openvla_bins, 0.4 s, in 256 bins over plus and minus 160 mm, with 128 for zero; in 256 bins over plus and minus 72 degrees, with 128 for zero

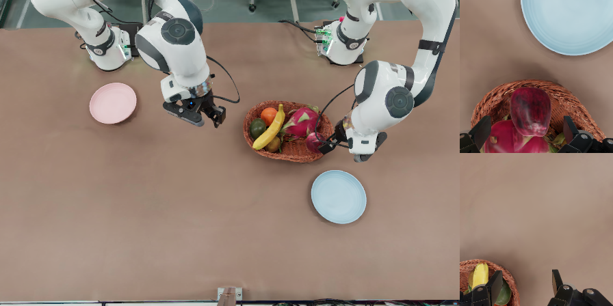R -70 -104 886, 10 42 90, -88 -38 28, 61. L 340 -43 965, -12 20 97, -69 68 -23, 85. Camera 1045, -2 -35 -94

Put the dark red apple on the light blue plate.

210 129 162 129 134 135 179 128 128 128 128 128 128 255
